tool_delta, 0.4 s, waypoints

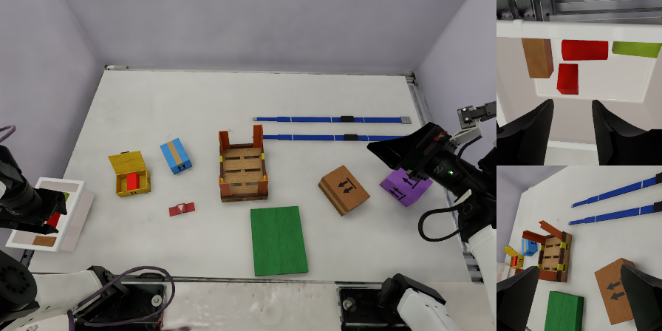R 295 490 286, -45 29 84, 74 65 17, 91. L -486 639 173, -35 94 -6, 7 9 99, 41. Camera 706, -1 89 45, 100 1 0

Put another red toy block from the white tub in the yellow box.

R500500500500500500501 L500498503500500500501
